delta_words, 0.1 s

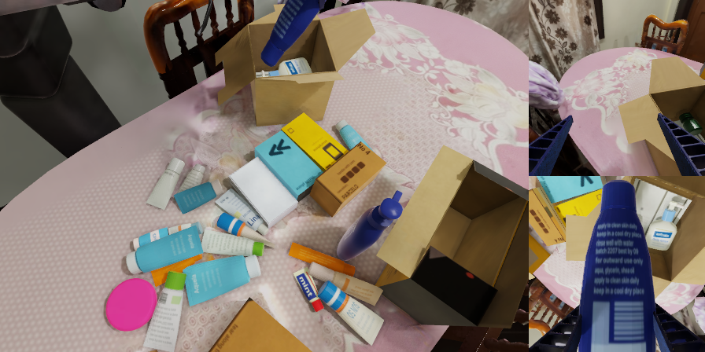R 90 331 548, 32 95 1, -42 14 90, 68. L 8 384 826, 96 27 -9, -8 -2 -100, 103. Camera 682, 1 89 45, 100 -1 0

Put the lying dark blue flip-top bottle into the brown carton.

R right 4 down 21 away 26 tipaway 4 cw 6 tipright 1 close 41
